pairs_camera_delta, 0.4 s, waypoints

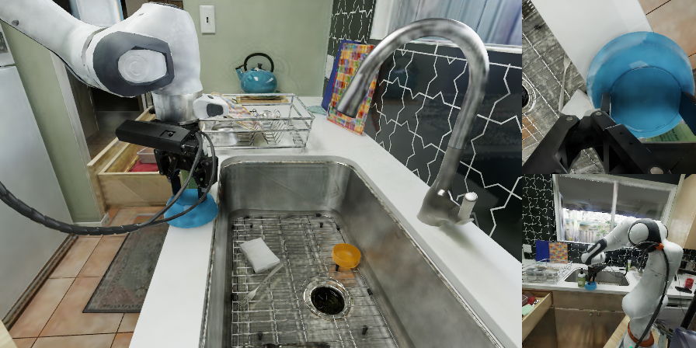R -152 44 607, -1 89 46, -90 -21 38, 65. Camera 369, 2 -89 -46

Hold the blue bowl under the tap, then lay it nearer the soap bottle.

position x=+0 y=+1 z=+2 rotation rx=+0.3 ry=-0.1 rz=+0.5 grip=-40
